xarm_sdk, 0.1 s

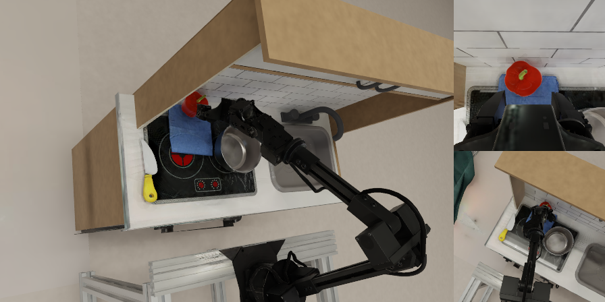R 360 99 94, 45 1 -89, 1 -100 0, 52. Camera 146 500 700, 18 -57 -80, -11 -82 56
arm.set_servo_cartesian([360.5, 98.6, 94.1, -179.7, -26.6, 0.7])
arm.set_gripper_position(793)

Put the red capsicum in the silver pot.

arm.set_servo_cartesian([359.3, 108.7, 91.1, -180.4, -27.5, 0.4])
arm.set_gripper_position(797)
